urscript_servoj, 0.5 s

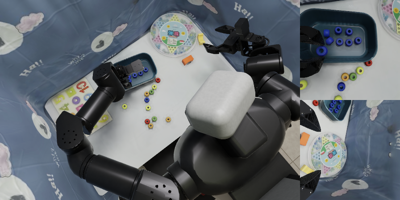R joints 19 -7 -29 -154 19 69 59, 378 -352 247, 80 17 -57, 24 -97 4, 92. L joints -81 35 -102 -96 23 39 -44, 475 64 93, 6 -28 -96, -96 23 -13, 27. Camera 117 188 1157, 19 -14 -97, -60 -80 0
servoj([0.3246, -0.1176, -0.5048, -2.6816, 0.3324, 1.2110, 1.0377]) # right
rq_move(0) # right
servoj([-1.4170, 0.6148, -1.7847, -1.6762, 0.4038, 0.6892, -0.7728]) # left
rq_move(180) # left

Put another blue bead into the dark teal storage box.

servoj([-1.2748, 0.4237, -1.7582, -1.1524, 0.2973, 0.3898, -0.8327]) # left
rq_move(229) # left
